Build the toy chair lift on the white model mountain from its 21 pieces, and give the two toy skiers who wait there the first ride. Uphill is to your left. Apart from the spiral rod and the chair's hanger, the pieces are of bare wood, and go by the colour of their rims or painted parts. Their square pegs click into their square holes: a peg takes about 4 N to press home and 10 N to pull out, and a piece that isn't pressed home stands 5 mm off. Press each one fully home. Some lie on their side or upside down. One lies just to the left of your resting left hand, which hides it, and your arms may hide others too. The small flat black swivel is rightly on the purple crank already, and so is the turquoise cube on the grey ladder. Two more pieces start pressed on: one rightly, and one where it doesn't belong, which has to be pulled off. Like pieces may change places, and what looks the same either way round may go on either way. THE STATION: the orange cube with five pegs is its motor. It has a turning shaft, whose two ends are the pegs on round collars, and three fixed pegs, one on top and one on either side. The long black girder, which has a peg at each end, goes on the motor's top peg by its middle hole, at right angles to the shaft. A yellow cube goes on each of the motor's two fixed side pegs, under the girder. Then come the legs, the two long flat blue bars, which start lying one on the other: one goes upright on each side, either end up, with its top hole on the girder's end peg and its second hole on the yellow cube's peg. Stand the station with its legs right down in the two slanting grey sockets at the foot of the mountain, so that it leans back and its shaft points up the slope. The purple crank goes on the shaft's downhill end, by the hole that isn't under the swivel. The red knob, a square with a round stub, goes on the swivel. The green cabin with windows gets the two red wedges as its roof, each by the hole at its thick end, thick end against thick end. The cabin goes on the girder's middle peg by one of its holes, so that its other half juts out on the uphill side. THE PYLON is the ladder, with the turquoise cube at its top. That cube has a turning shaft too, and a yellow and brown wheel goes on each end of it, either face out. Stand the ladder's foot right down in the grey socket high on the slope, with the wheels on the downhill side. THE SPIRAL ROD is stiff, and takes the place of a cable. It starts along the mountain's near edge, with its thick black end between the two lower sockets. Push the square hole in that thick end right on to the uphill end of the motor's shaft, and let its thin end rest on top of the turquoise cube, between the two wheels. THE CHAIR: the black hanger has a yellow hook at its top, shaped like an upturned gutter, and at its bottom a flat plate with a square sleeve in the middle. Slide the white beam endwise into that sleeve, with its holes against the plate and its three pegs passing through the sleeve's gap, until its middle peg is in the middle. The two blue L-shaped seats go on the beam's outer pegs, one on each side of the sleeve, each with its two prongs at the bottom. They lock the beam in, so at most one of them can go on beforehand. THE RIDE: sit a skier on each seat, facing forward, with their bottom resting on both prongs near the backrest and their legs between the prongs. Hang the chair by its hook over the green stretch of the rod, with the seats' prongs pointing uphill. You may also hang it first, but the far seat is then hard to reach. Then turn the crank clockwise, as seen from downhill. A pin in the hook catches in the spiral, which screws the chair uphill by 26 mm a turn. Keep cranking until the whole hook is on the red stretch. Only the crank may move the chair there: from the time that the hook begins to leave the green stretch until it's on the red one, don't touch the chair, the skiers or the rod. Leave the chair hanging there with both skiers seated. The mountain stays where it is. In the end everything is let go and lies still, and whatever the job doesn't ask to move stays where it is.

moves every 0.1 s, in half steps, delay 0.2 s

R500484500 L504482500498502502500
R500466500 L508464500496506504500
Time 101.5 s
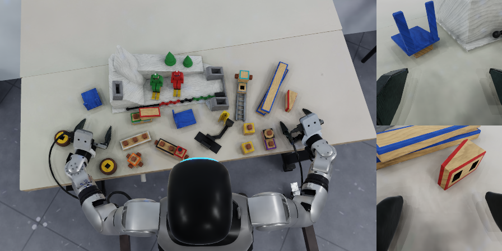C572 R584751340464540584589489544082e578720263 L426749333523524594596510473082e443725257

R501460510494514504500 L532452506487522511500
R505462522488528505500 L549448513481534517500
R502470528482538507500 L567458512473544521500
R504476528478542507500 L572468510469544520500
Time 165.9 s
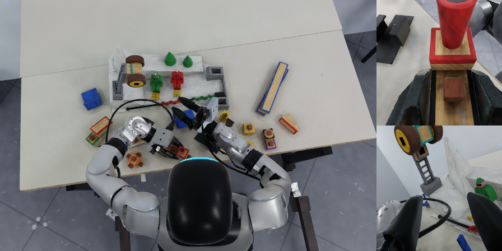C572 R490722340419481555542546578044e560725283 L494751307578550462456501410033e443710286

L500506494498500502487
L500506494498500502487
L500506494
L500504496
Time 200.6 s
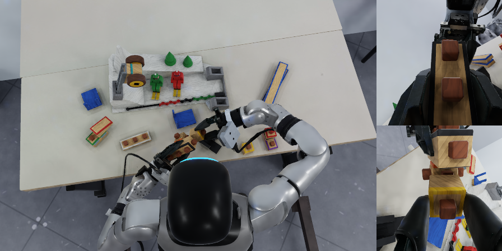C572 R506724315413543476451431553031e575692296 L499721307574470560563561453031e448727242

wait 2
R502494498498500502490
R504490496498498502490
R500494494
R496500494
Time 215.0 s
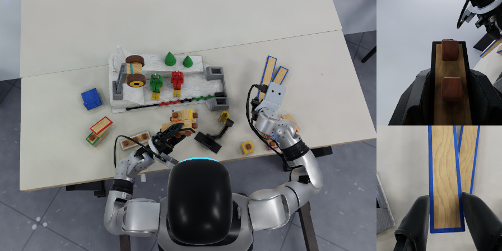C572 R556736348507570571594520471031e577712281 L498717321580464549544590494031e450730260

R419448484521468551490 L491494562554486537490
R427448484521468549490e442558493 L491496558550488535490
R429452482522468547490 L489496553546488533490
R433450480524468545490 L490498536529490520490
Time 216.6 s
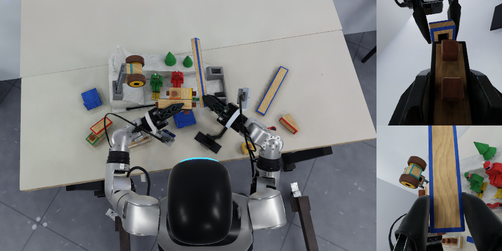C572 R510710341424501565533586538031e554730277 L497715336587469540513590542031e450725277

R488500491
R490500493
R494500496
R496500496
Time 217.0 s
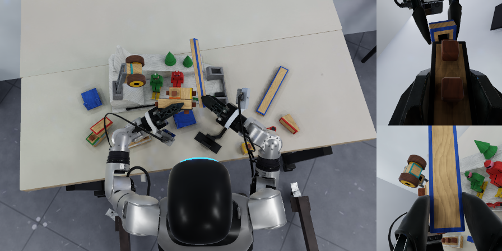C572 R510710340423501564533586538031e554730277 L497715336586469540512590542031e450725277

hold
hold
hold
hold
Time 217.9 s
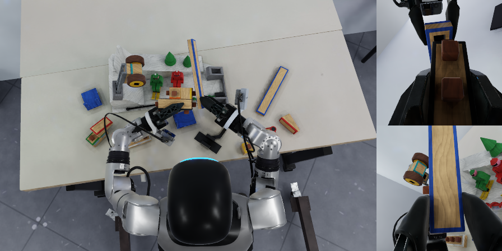C572 R508710340422498562530587540031e554730277 L497715336587470540512590542031e450725277

R496508504
R498508502
R498512500
R498516496
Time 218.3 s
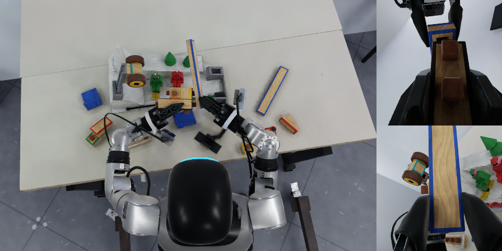C572 R508710340422498562530587540031e553730276 L497715336586470540512590542031e450725277

R500518496e489506489
R500518496e489506489
R500520494
R500520494500500494490
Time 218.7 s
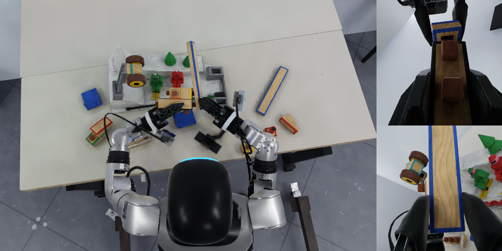C572 R507712339422497563529587539031e552731275 L497715336587470540512590542031e450725277

R500520496498500494490
R498516498498504504490 L498498502
R496514500497506512490 L498498502
R496508502499508518490 L498498502
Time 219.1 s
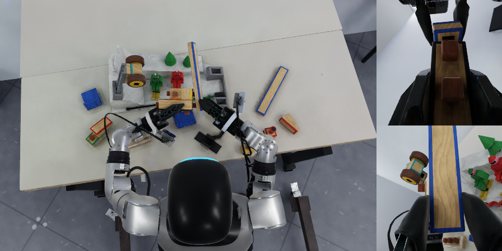C572 R508713339423495564528587540031e551732273 L497715335587470539512590541031e450725277

R494506502501508518490
R496504502501508520490
R494504504501508518490
R484502503499502510490
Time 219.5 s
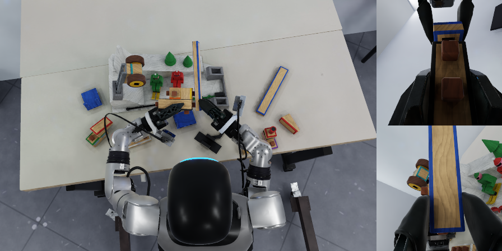C572 R507712339427485567518590540031e547733270 L497715336586469540513590542031e450725277

R472502504498494504490
R466502500502488500490 L504504496
R460504496508484498490 L506506494496504502490
R462504494506484498490 L511506491496506502490
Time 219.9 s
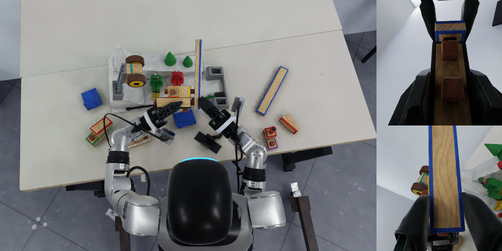C572 R507712340431480569513591540031e545733269 L496714337585468542512589544031e450725277

R462502492504484498490 L513504491496508500490
R467504488492486498490 L515504489498508500490
R469504486484488497490 L517506487496510500490
R471502484488488497490 L517504485498510500490
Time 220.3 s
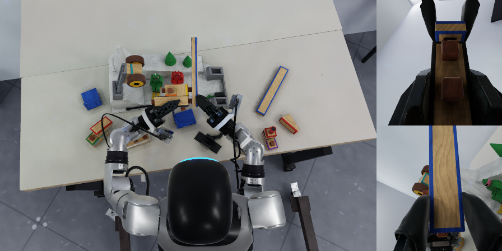C572 R505712342430477567511590542031e545733270 L494714338584469544510589544031e450725277

R473500485496488498490 L519504485498510498490
R481498483504492496490 L519502485498510498490
R489498483504494496490 L519502485498510498490
R495500486504496494490 L519504487498510500490
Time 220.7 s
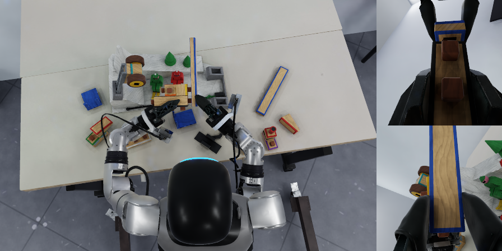C572 R505712342430481569511592537031e544733270 L494714338584469544510589544031e450725277

R493500488504496496490 L517504489498508500490
R497502488502498496490 L515504489498508500490
R499502490502500496490 L511504491498506502490
R502502492500500496490 L508502492
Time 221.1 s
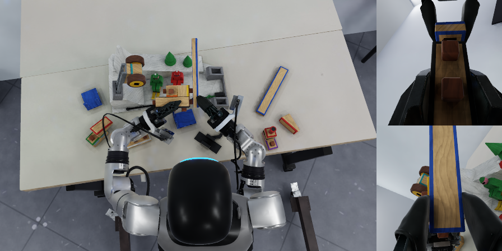C572 R506712341431480569512591539031e544733269 L495714337585468542512589543031e450725277

R500500494500500496490 L504502496
R496500494
R492500494
R490500493
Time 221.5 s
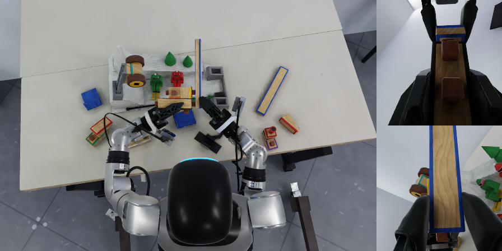C572 R508712341432481571515591539031e545733268 L497715336586470540512590542031e450725277

R490500493
R490500493
R490500493
R492502496
R492502496
R494502496
R494500496
R494500498
R494500498
R496500498
R496500498
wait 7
R494498496502500500490
R492498494506500502490
R492498492
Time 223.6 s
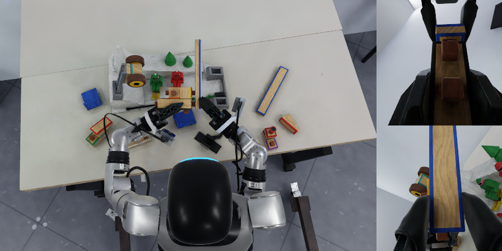C572 R507712340432481571515591539031e544734268 L496715336586469540512590542031e450725277

R492498492
R492496492
R492496492e504500498 Le502500502
R492498492
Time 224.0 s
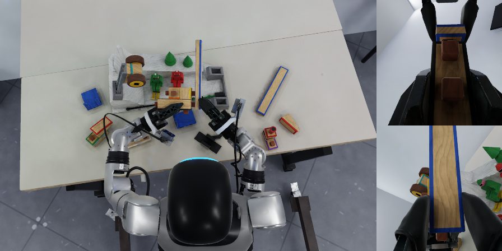C572 R507712340433479571514590540031e544734267 L496715336586469540513590542031e450725277

R490498491
R488496493500494500490 L502500504
R486498495500494500490 L502500504
R486500497500492500490 L502500504
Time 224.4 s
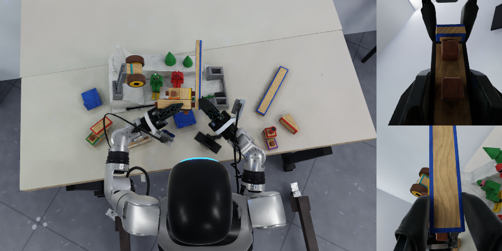C572 R507712340433479572515590540031e545734267 L496715335586469540513590542031e450725277

R486500497500492500490
R488498495502494500490
R488498493
R490498493
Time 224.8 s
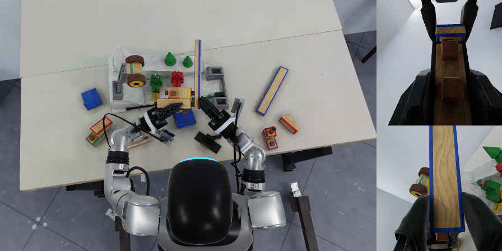C572 R507712340433479571515590540031e545734267 L496715336586469541512590542031e450725277

R490498493
R490498493 L504500500
R490500493 L504500500
R490500493 L504500500
R490500493 L504500500
R490498493 L504500500
R490498493 L504500502
R490500493 L504500502
R490500493 L504500500
R502500496500498500490 L504500500
R516500499500500502490 L504500500
R520498499 L504500502
R524498499
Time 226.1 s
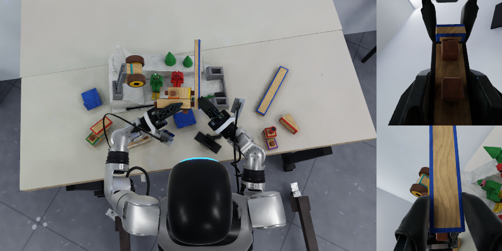C572 R507712340432479571515590540031e545734267 L496715336586469540513590542031e450725277

R526494503501500488490
R530488508499498474490 L496500506
R526482505500496464490 L496498506
R526478505500496464490 L494498506
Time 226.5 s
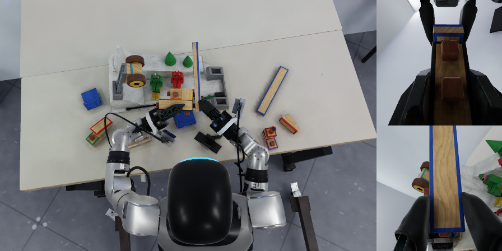C572 R507712338428482567515590541031e547733268 L498715335587469538514590541031e450725277

R522484507501502478490 L494502506
R516488509503506490490 L494504508
R513492513502510500490 L494508508498494504490
R511494513502508500490 L494508508
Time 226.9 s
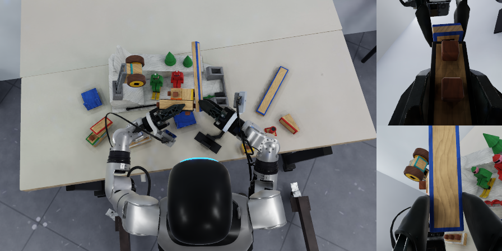C572 R508711338421497561529586542031e553731275 L498714334587467537516589542031e450726277

R513492513502508500490 L494506506
R515492513504508500490 L496506506
R515492513504508502490 L496506506
R515490513504508502490 L496504504
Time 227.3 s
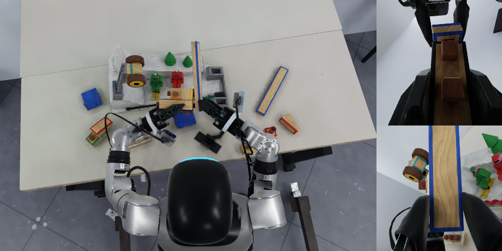C572 R507711338422498562530586541031e552731275 L498714335587468538515589542031e450726277

R517490513502508502490 L498504504
R513492511502508500490 L498502504
R514492509502506500490 L498504502
R512492509502506502490 L498502502
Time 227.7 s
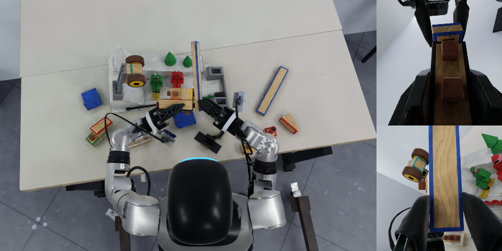C572 R507711338422498562530586541031e552731275 L498714335587468538515590542031e450726277

R512492507502506502490 L498502502
R512494507502506502490 L496504502
R510494507 L496504502
R510496507 L496504502
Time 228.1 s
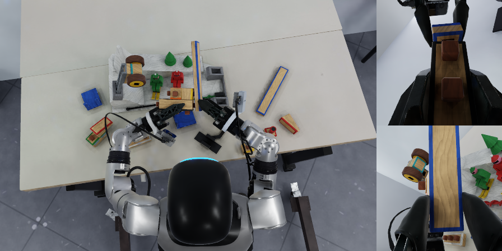C572 R507711338422498562531586542031e552731275 L498714335587468538515589542031e450726277

R510496507 L498504502
R510496507 L498504502
R510496507 L498504502
R510496507 L498504502
R510496507 L498504502
R510496507 L498504502
R510496507 L498504502
R508496506 L498504502
R508496506 L498504502
R514494505498498496490 L498504502
R520490503496492492490 L498504502
R524488503494490492490 L496504502
R524486503494492496490 L494502502
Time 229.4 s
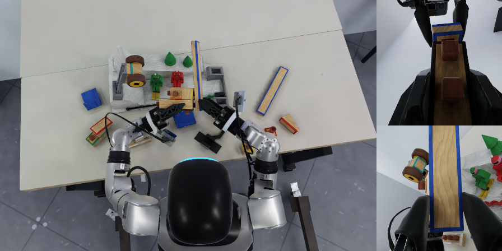C572 R508710338421500561532585542031e553730276 L498714335587468538515589542031e451726277

R522488505 L492504504
R518490507 L490504505
R516492509500506504490 L488506505
R515490511500506504490 L488506505
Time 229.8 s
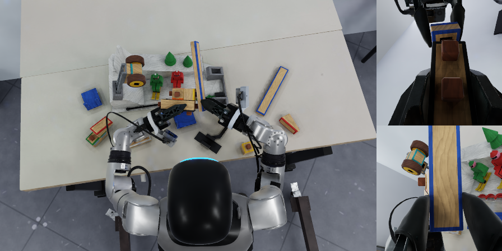C572 R509710337417506555534584542031e558728280 L499713334588468536515589542031e451726277

R515490511500506504490 L488506507
R515490511500506504490 L488506507
R515490511500506504490 L488506507
R515490511502506504490 L488506507
